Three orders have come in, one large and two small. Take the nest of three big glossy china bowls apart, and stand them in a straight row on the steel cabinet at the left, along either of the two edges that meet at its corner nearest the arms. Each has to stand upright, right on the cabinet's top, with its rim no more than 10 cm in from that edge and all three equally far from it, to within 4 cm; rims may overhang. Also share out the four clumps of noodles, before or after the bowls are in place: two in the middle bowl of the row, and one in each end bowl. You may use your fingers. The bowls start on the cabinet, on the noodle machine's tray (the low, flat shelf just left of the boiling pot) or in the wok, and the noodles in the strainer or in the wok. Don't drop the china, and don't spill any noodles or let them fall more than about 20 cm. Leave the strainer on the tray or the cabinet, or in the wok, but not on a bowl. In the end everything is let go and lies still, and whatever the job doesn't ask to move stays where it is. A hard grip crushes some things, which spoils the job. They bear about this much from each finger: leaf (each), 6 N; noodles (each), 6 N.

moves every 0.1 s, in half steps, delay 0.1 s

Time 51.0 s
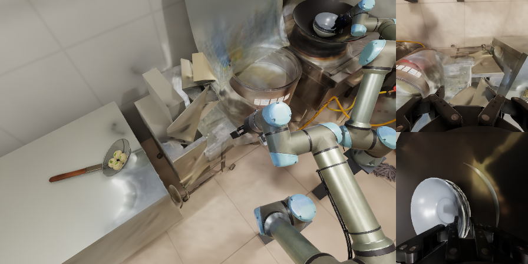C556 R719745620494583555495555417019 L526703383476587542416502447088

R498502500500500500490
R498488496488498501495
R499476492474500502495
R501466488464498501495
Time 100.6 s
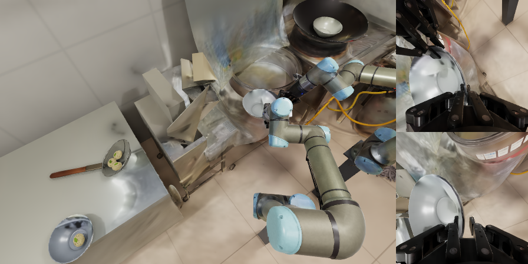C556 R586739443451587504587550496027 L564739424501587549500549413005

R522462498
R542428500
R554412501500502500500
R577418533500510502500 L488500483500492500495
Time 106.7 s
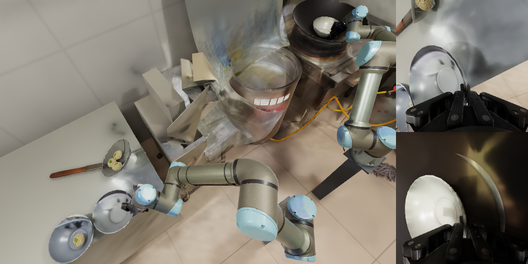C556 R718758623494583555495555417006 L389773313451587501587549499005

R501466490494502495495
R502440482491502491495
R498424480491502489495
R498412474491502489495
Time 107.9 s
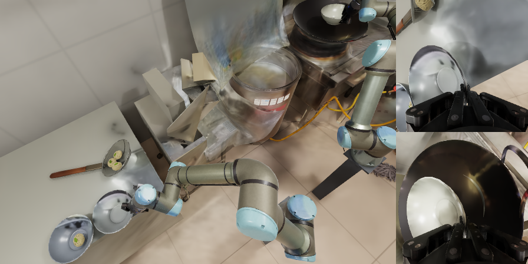C556 R719723608501588548497548412006 L390773313451587501587549499005

R500480496
R500494500
R500494500
R500496500
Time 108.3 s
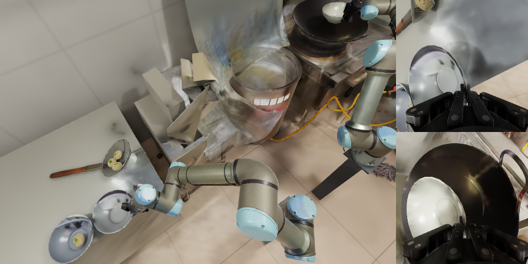C556 R719720607501588548497548412006 L390773313451587501587549499005

R500494502
R500496502
R500496502
hold
hold
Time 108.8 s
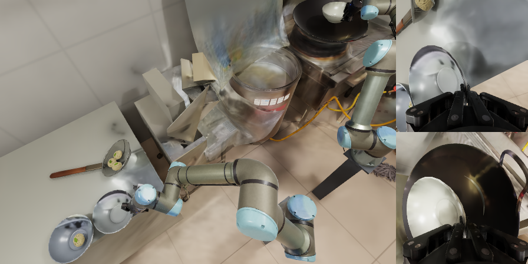C556 R719719607501588548497548412006 L390773313451587501587549499005

hold
L500500500500500500521
L500500500500500500521
L500500500500500500521
L500500500500500500509
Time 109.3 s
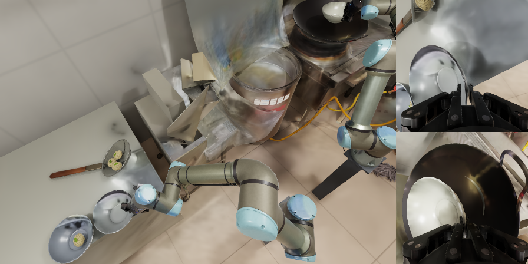C556 R719719607501588548497548413006 L390773313451587501587549499022

R490500479 L510482501
R482498460500498500495 L520466500
R463498418500494500495 L542434504
R454496393502492502495 L554418507
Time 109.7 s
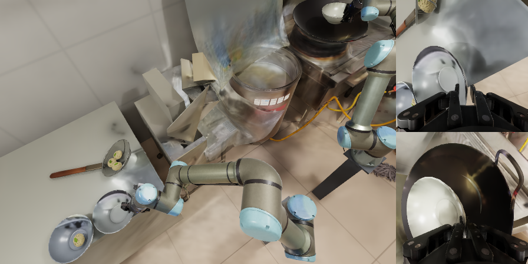C556 R717719603501588548497548413006 L392769312451587500587549499026

R442498366502490502495 L584412528500512500500
R440496364502492504495 L604424544500522500500
R432500361500488502495 L627438564500532500500
R430500363500488502495 L630444570500534498500
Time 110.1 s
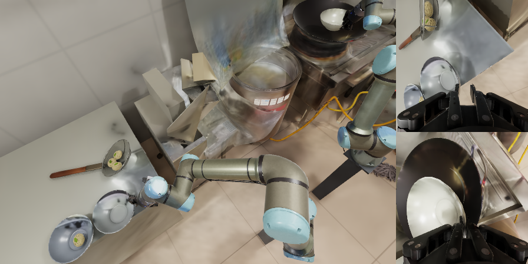C556 R707718580497587549501549413006 L407754317451587504587549492026

R424504364502482502495 L634450575500536498500
R424508368502482502495 L634450575500536498500
R417514372500476502495 L634452573500536500500
R413516374500476500495 L634452575500536500500
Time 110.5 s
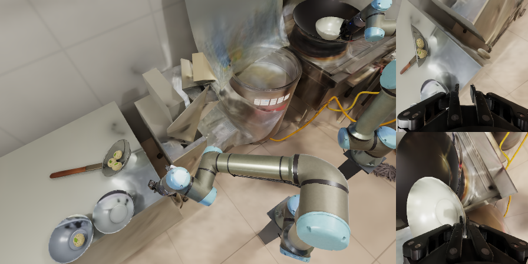C556 R694719556490587549510550414006 L431745330454588515583548473026

R409518375500472500495 L634454577500536500500
R407522375500472500495 L633456579500536500500
R405522381500468502495 L633460581498536500500
R403526381498466502495 L633462583498538500500
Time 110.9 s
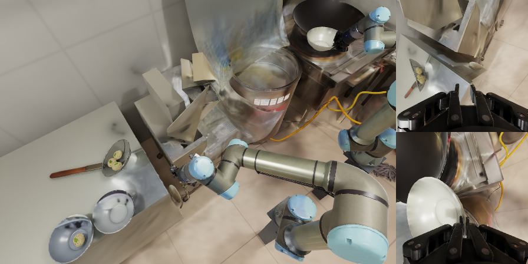C556 R678722534482587547524550417006 L455736343458587525575549455026

R400528382500466500495 L633464584500536500500
R400528382500466500495 L631466584500536498500
R398528384500466500495 L630470588500536498500
R396526388498464500495 L630472588498536498500
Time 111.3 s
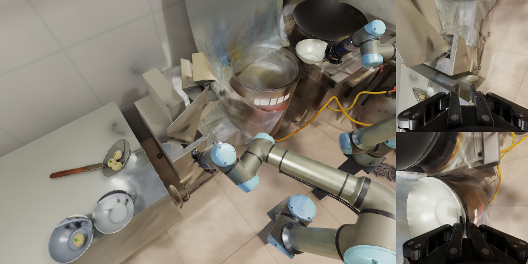C556 R660726513472586542541550424006 L479730358465588533563548439026

R394528388498464500495 L632476590500536500500
R394526388498462500495 L630476588500536500500
R392526388500462500495 L630480588500536500500
R390524389500462500495 L629480586498536500500
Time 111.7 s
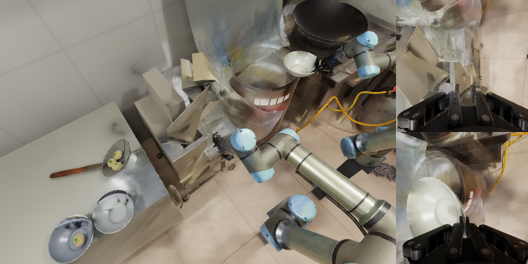C556 R641730493464587534557550435006 L502725374473588540548548427026

R387526393500462500495 L631484586498534500500
R387524395500462500495 L629486584498534500500
R385524397500460500495 L629488584500534498500
R385524397498460500495 L627492582500534498500
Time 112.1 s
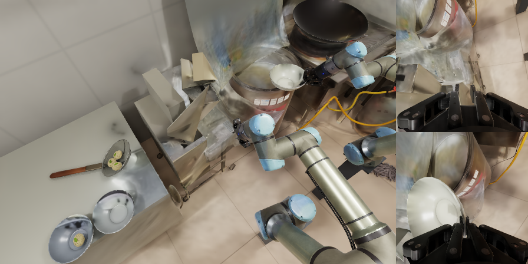C556 R621733474456586525571550451006 L525722389483588544531547418027

R383524401498460500495 L627494582500534500500
R382520403500460500495 L627496580500534500500
R386520405500460500495 L624496576498532500500
R392520408500462500495 L618498573498530500500
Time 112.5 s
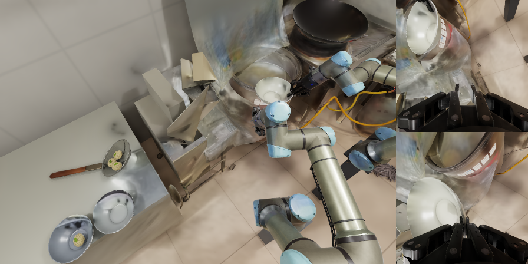C556 R600737456452586514581550470006 L548721403493588547513547413027

R414516428500470500495 L591498557498524500500
R437514446500478500495 L566500542500518500500
R470506475500490498495 L532500521500508500500
R487506489 L517500512
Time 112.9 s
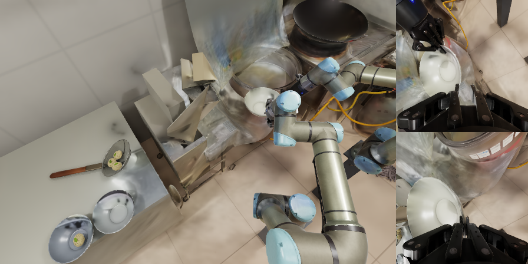C556 R586739443450586505585550484006 L563721413499588547501547412027

L502500502
R500504500
R500504500
R500504500
hold
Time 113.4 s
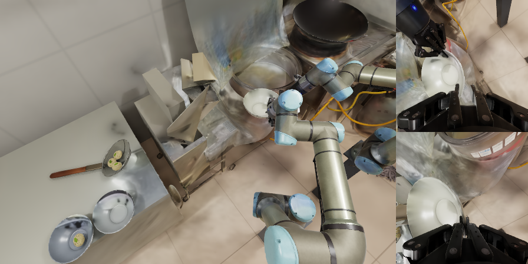C556 R585740443450587505585550485006 L564720414499588547500547412027

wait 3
L499516508
L501532516502500500500
L499556528504500498500
L499568534506500499500
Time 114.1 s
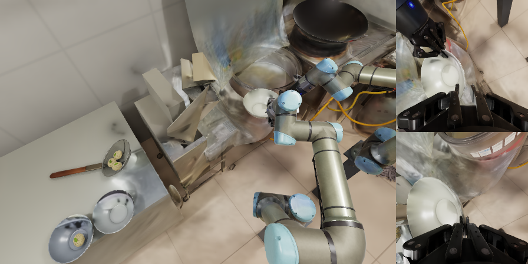C556 R585740443450587505586550485006 L564724416500588547500547412027

L497566534
L499556530
L498544524
L498542522
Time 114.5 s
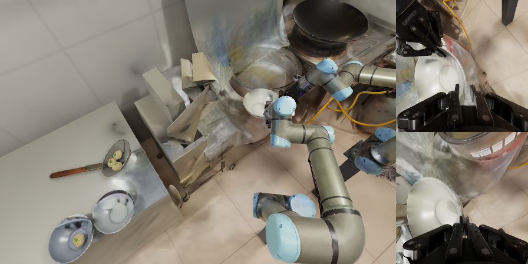C556 R585740443450587505586550485006 L564735422500587549501549413027

L497526512
L498512504
L498500498500500500474
L498500498500500500474
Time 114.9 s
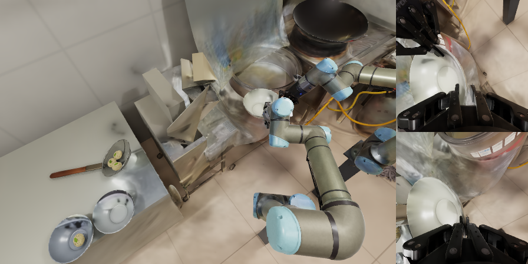C556 R585740443450587505586550485006 L564739424500587549501549413026

L500500498500500500475
L500500500500500500492
L500500500500500500492
L500500500500500500492
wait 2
R500500500500500500521
